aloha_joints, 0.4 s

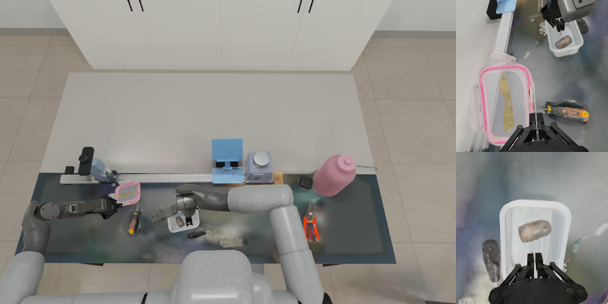R joints 89 -11 -114 -75 56 52 36, 313 157 42, -4 13 -99, 95 30 0, 3. L joints -15 97 44 -81 -52 -30 -65, 344 413 142, 25 -70 -66, -97 -16 -20, 2. Camera 68 -9 1262, 42 -1 -91, 0 -100 1
[-0.258, 1.688, 0.765, -1.421, -0.899, -0.530, -1.142, 0.03, 1.554, -0.186, -1.988, -1.301, 0.975, 0.903, 0.620, 0.05]

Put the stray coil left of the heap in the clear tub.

[-0.258, 1.688, 0.765, -1.421, -0.899, -0.530, -1.142, 0.00, 1.515, -0.189, -1.983, -1.287, 0.937, 0.904, 0.624, 0.00]
